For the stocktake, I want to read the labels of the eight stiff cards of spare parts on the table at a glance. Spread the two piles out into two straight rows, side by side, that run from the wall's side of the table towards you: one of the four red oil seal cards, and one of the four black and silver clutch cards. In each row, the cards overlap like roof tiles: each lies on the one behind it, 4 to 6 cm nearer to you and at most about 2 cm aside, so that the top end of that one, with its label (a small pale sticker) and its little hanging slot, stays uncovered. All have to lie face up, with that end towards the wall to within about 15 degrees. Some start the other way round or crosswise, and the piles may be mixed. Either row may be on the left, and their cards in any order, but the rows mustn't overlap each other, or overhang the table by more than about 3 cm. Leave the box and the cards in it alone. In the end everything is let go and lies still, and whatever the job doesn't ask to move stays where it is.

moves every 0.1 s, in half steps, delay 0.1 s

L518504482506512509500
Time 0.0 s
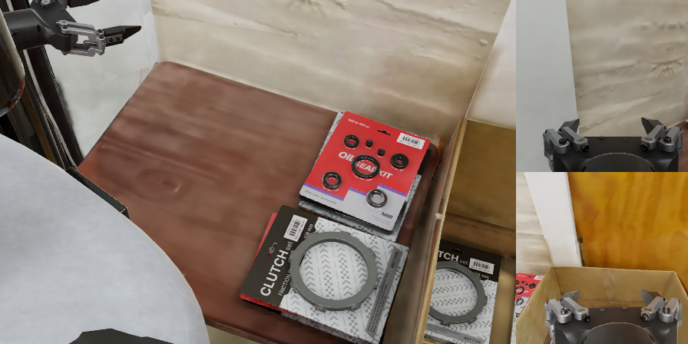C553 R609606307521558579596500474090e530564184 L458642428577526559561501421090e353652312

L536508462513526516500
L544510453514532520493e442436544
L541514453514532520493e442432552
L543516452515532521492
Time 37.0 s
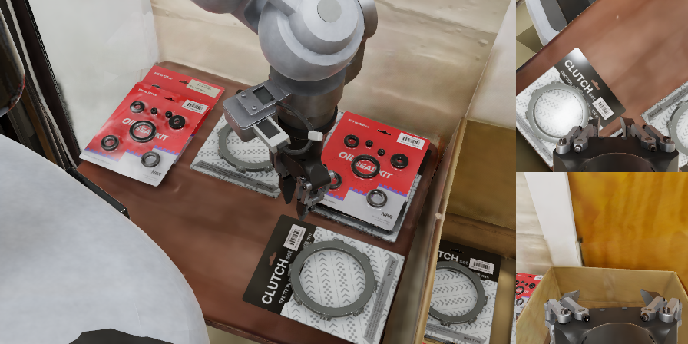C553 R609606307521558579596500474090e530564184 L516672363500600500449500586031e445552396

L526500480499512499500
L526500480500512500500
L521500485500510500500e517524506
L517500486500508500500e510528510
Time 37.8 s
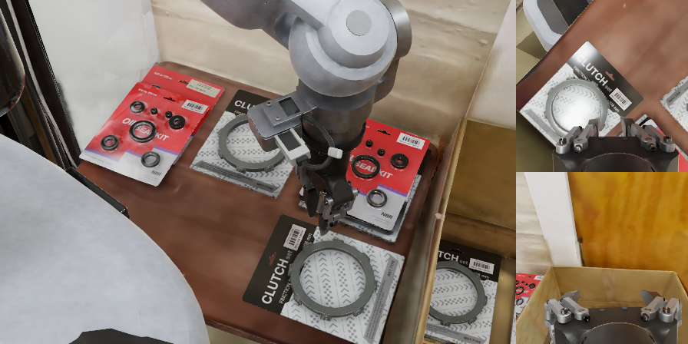C553 R609606307521558579596500474090e530564184 L523672358500600500460500591031e451558397

L509500492e504528510
L504502496e499526513
L501502493
L503500497
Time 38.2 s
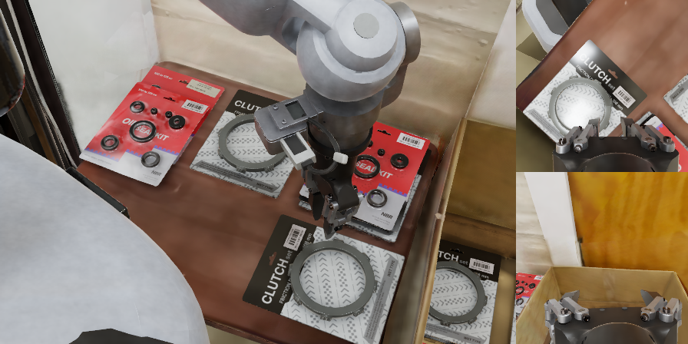C553 R609606307521558579596500474090e530564184 L524672356500600500462500592031e452562397

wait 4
L492526494
L483554489
L480556489
L487540493
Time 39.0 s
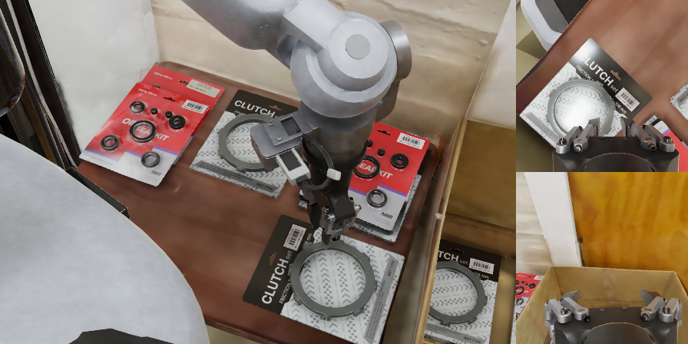C553 R609606307521558579596500474090e530564184 L523680355501600500462500592031e453566399

L496522499e500534511
L497516500e497532511
L499508499500500500469
L500502500500500500469
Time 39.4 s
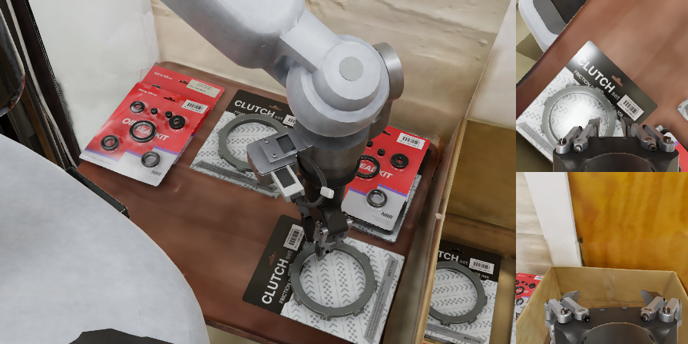C553 R609606307521558579596500474090e530564184 L522683355500600500462500592026e454570400

L500500500500500500480
L500500500500500500488
L500500500500500500488
L500500500500500500488
L500472500
L500444500
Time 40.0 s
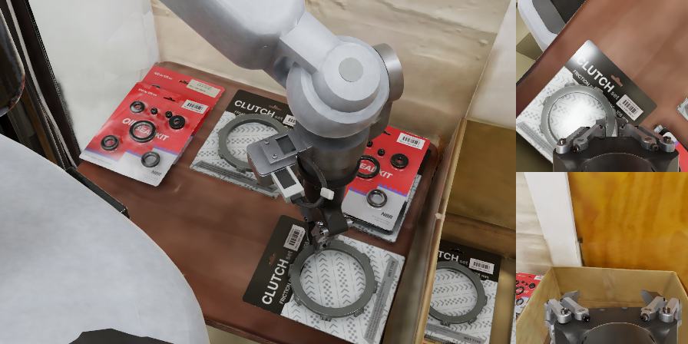C553 R609606307521558579596500474090e530564184 L522682354499600500462500592013e453569400

L504426504
L504426504
L503454503
L503482503e493500504
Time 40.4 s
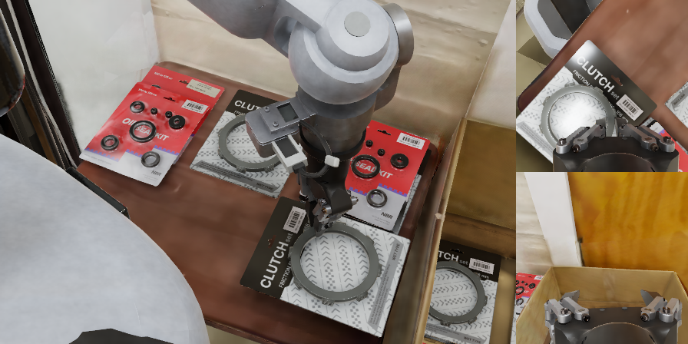C553 R609606307521558579596500474090e530564184 L522669355501600500462500593013e450563399

Le497510506
hold
hold
hold
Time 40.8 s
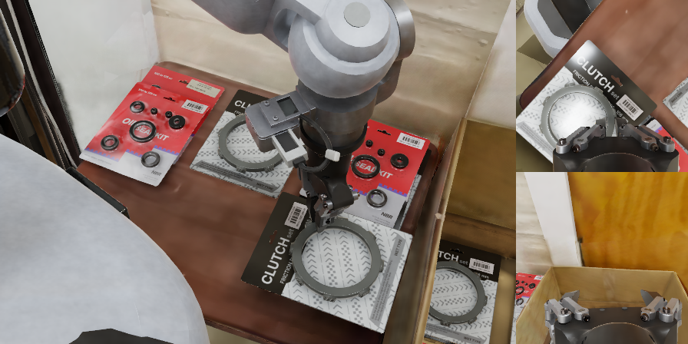C553 R609606307521558579596500474090e530564184 L522669355500600500462500592013e449563399

hold
L491500525501516499490
L483500548503532497490
L474500562503532500490
L473500561501532501490
L477498562507522501490e523320381
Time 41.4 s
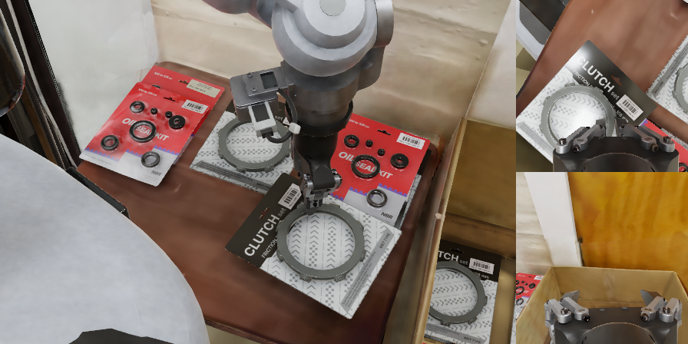C553 R609606307521558579596500474090e530564184 L520670362503600499483501599013e445555396

L467496583510526501490e516356388
L460494602511528503490e495412426
L469498573508520503490
L474500559504520501490
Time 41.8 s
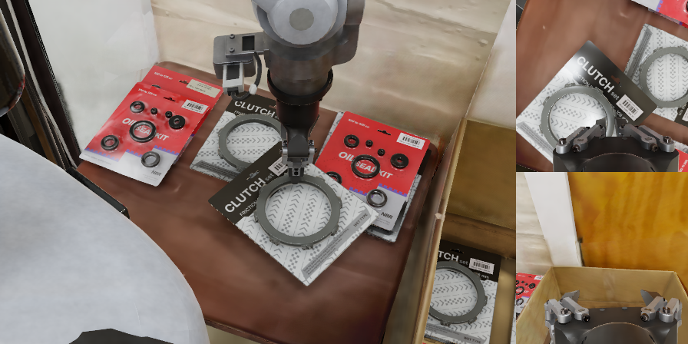C553 R609606307521558579596500474090e530564184 L515669375503600503501497600013e446535383

L474500562503526500490
L479500558503518500490
L480508554503522500490e494490494
L477516559504532501490e504488487
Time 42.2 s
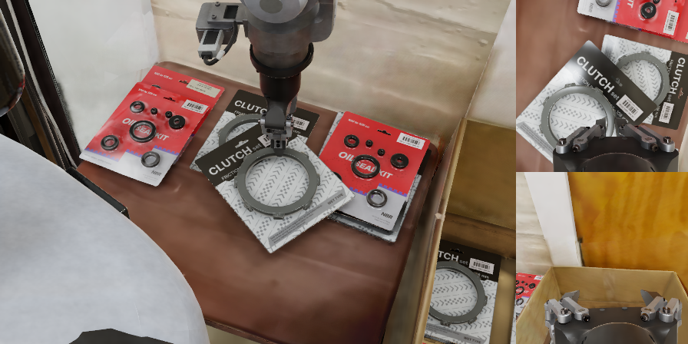C553 R609606307521558579596500474090e530564184 L511670386504600505519495598013e441534384

L479510547507566504490
L493502518506598506490
L497500500503612508490
L496500501504610510490
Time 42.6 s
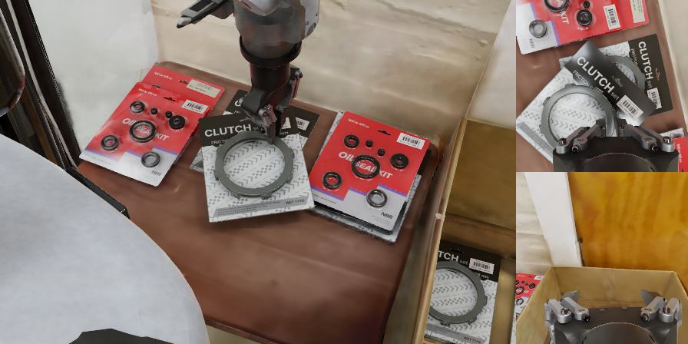C553 R609606307521558579596500474090e530564184 L509671393505600506569492572013e442533383

L494516511506568506490
L493532518507528501490e490532535
L491536514506510500490e483540548
L496532496
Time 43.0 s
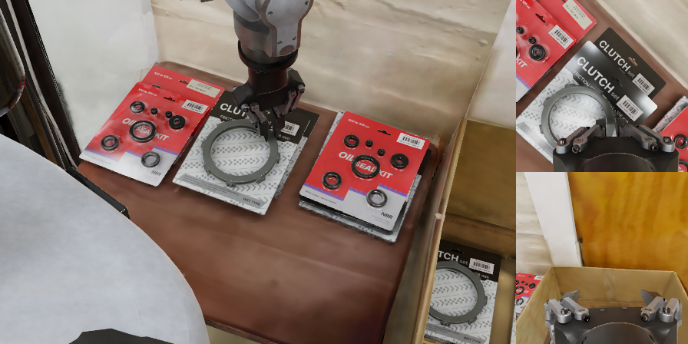C553 R609606307521558579596500474090e530564184 L508675396504599509593493536013e443534383

L501520496
L500514500
L500508500500498500515e489518520
L500502503500498500515e487514518
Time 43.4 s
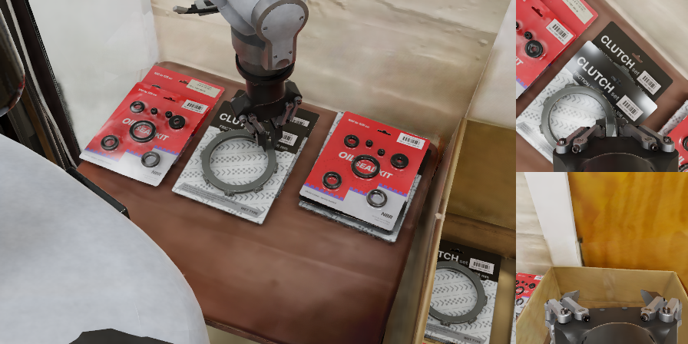C553 R609606307521558579596500474090e530564184 L508679395504599509593493536014e443538387

L503500497499500499512
hold
hold
hold
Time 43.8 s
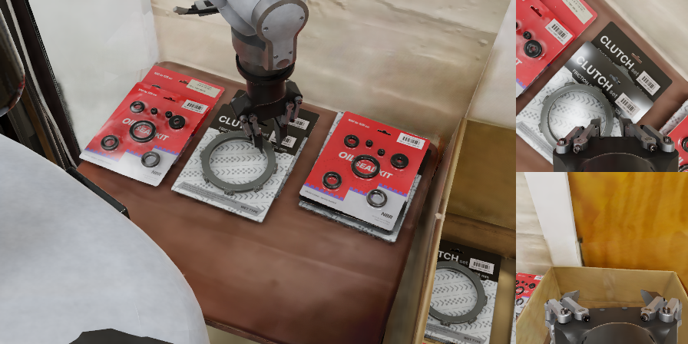C553 R609606307521558579596500474090e530564184 L508679395505599509593492536026e441539389

hold
L496458496489500506500
L494416491479500510500
L511430509489498503500
L513474510
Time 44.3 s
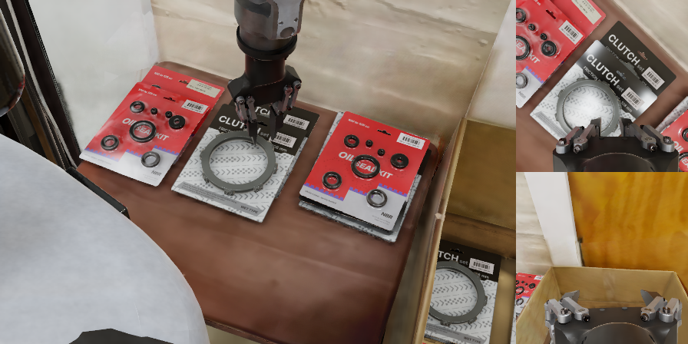C553 R609606307521558579596500474090e530564184 L507668394500600500593500536026e439537388

hold
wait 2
L525494489500512500509
L552488479500526500509
L571490475501528499516
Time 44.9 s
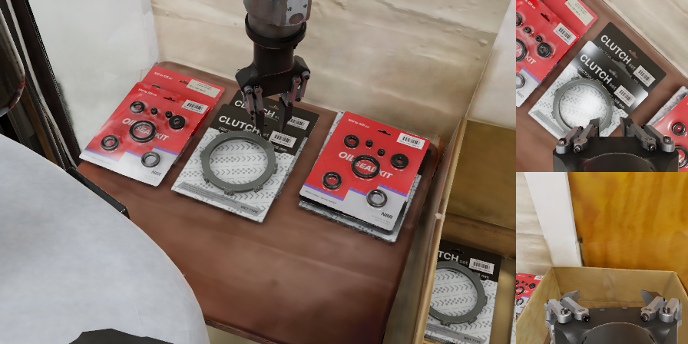C553 R609606307521558579596500474090e530564184 L512667392500600499596500528033e441538387

L574494478501522499511e542528506
L562498480500518500507e532536516
L565498478499518499511
L565500478499520499510
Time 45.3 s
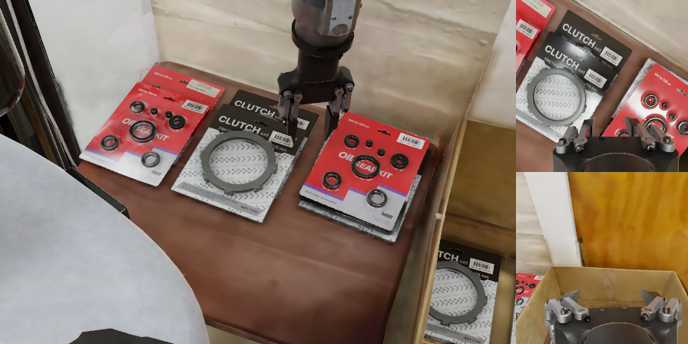C553 R609606307521558579596500474090e530564184 L523666388500600500599501515045e449541387

L561500479501518499507
L537500492501510499500e514532517
L530498490500510500500e506538525
L533500487497508497500
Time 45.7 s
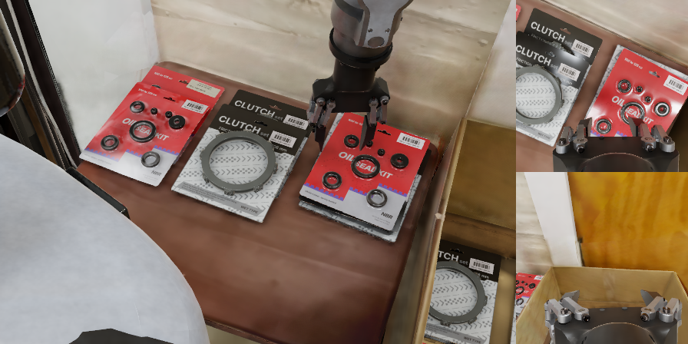C553 R609606307521558579596500474090e530564184 L533666385499600500600501503053e456546387

L534498486499508499500
L524498493500508500500
L521500496501506499500e506530514
L517500497501504499500e501534521
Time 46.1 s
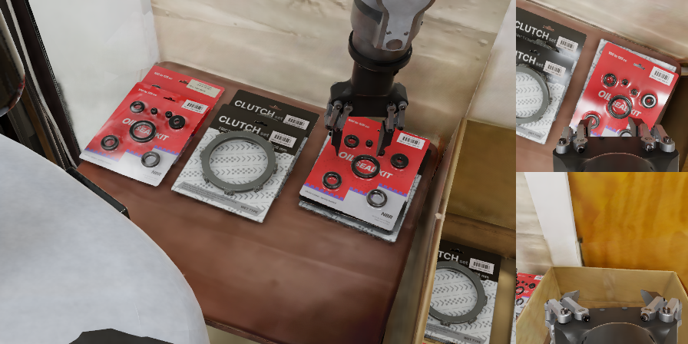C553 R609606307521558579596500474090e530564184 L538666383500600501600500497053e459550388

L517500489497504500500
L517498494
L517500497500504500500
L511500497e501520510
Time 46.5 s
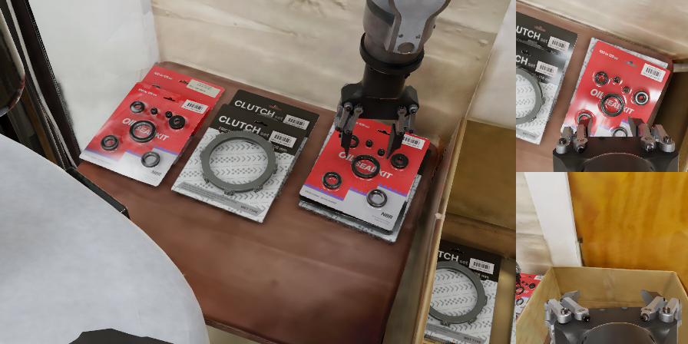C553 R609606307521558579596500474090e530564184 L541666381500600499600500495053e460555390

L507500499e496518513
L503500497
hold
hold
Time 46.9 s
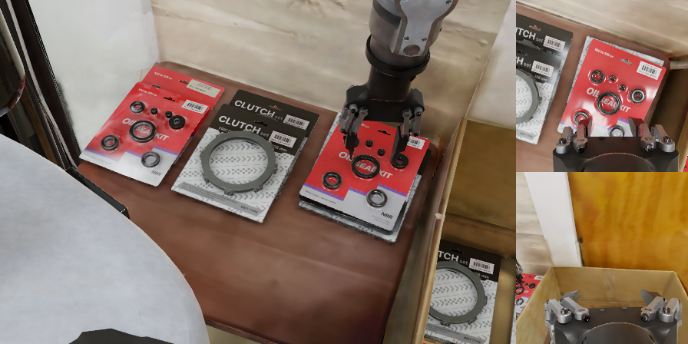C553 R609606307521558579596500474090e530564184 L542666381500600500600500494053e460557391

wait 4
L500520517501502499500
L501540530
L496536524
L497528511
L501526504
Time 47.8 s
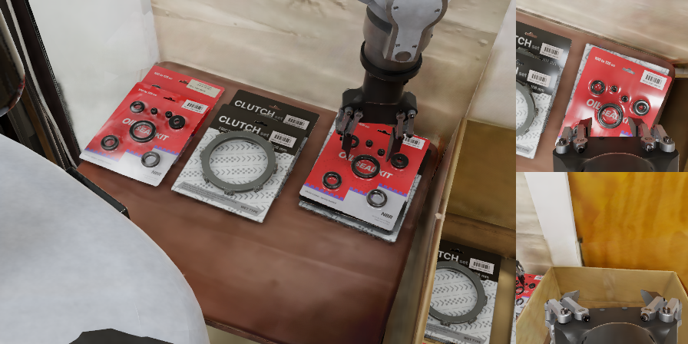C553 R609606307521558579596500474090e530564184 L542672385501600500600499493053e461560392

L499524501
L499516499
L500508500500500500460
L500506500500500500460
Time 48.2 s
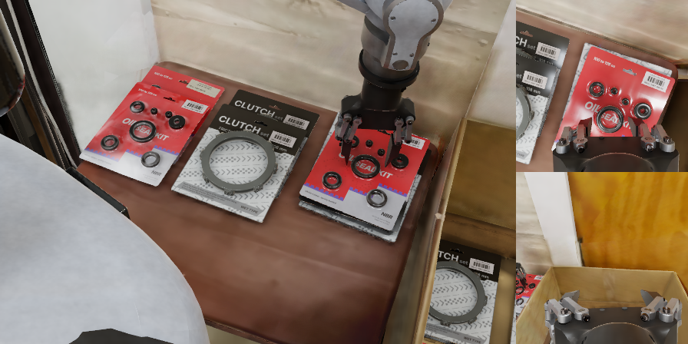C553 R609606307521558579596500474090e530564184 L542675385501600500600499493043e461561392

L500502500500500500460
L500502500500500500460
L501502501500500500460
L501502501500500500460
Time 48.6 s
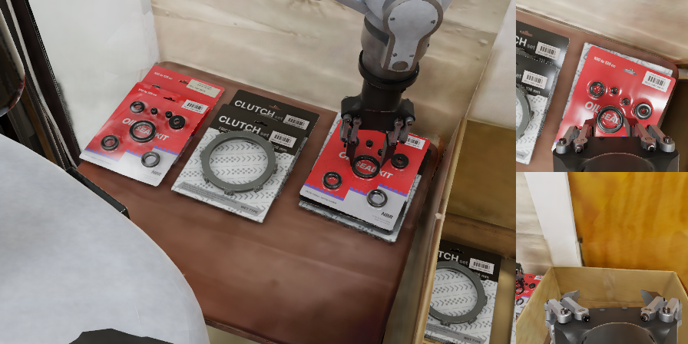C553 R609606307521558579596500474090e530564184 L542675385501600500600499493040e461561392

L500472500
L500442500
L504450501
L504478501
hold
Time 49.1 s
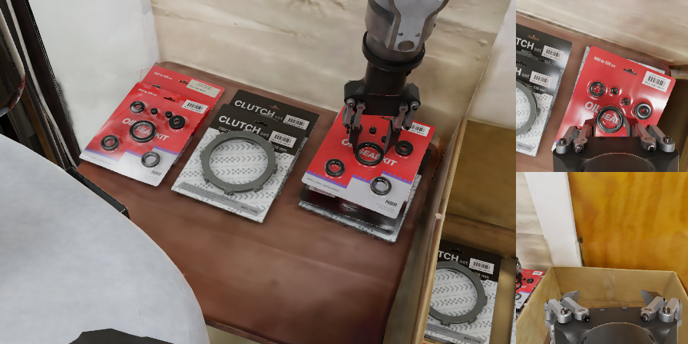C553 R609606307521558579596500474090e530564184 L542668385501600500600499493040e459558392

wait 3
L470498504501498499490
L441498505
L439500507
L439502504503500500490
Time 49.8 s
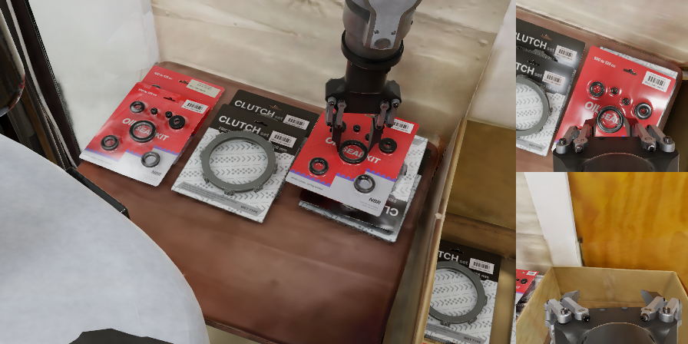C553 R609606307521558579596500474090e530564184 L535668386501600500600499495040e453556394

L432502505
L424502508503498500490
L448502504
L448504504e465472496
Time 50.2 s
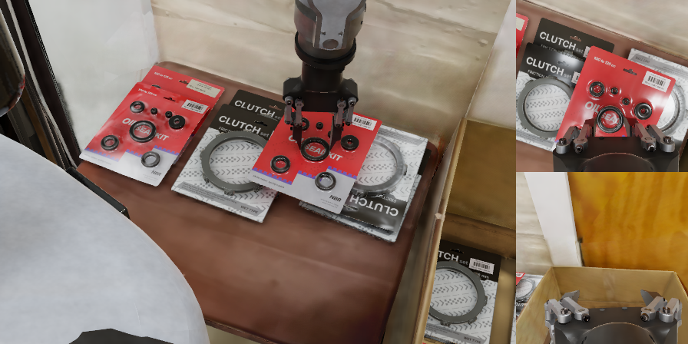C553 R609606307521558579596500474090e530564184 L521669387501600502600499496040e441551397

L436504507501500499490e456464493
L421504511
L445504504503500500490
L448504504
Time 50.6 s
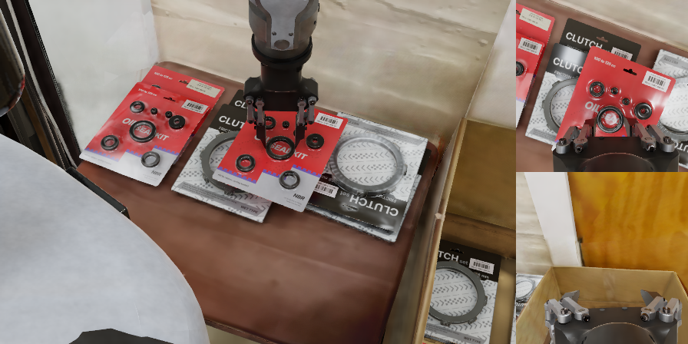C553 R609606307521558579596500474090e530564184 L511669388502600503600498496040e433547397

L438504505503500500490e456470487
L424506508e449464483
L445502504
L445504507503498500490
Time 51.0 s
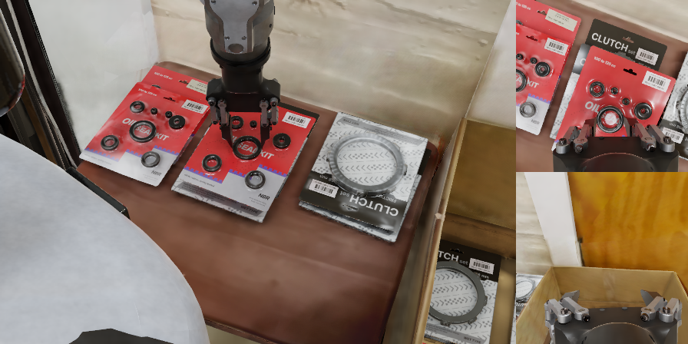C553 R609606307521558579596500474090e530564184 L499670389503600504600498496040e424543395

L438504508
L422506507e448470479
L449504503501498499490e473466473
L445502507
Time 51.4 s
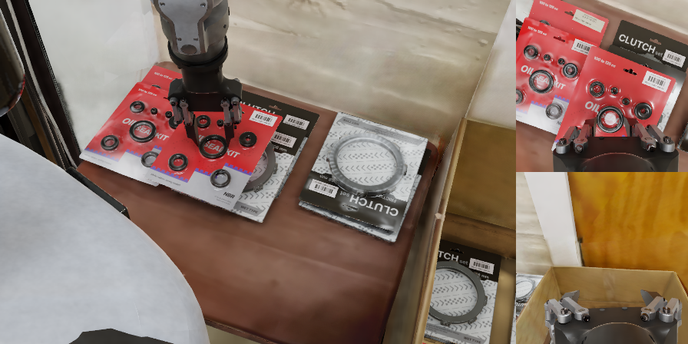C553 R609606307521558579596500474090e530564184 L487671391504600505600496497040e415540393

L434504507
L424506505503498500490e449476474
L449504503e480468469
L443504505
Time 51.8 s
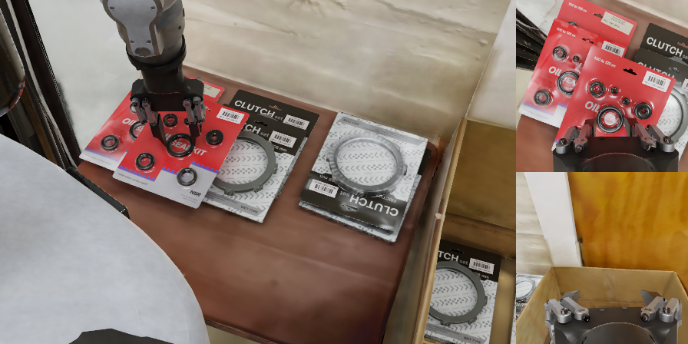C553 R609606307521558579596500474090e530564184 L474672392504600507600496498040e405535389

L435506508
L424510505501498499490e461474466
L455506503e497464463
L456512504
